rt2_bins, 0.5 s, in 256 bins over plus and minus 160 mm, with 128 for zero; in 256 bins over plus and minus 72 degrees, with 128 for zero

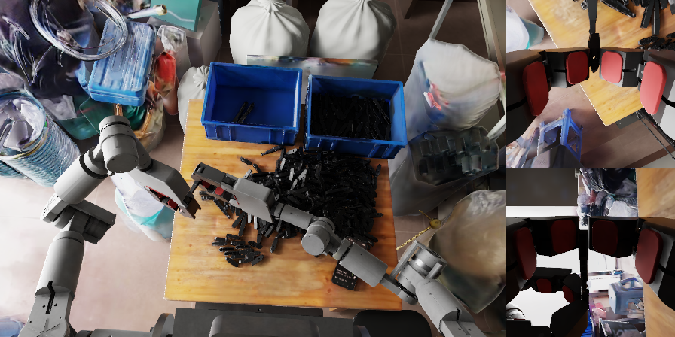R 525 239 120, 38 91 -17, -7 -16 -99, 2. L 410 265 127, -7 -16 -98, -46 -87 18, 2. Camera 41 17 1291, 41 3 -91, 6 -100 0

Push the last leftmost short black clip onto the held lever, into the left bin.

0 128 128 128 128 128 128 255 129 127 125 128 128 128 255
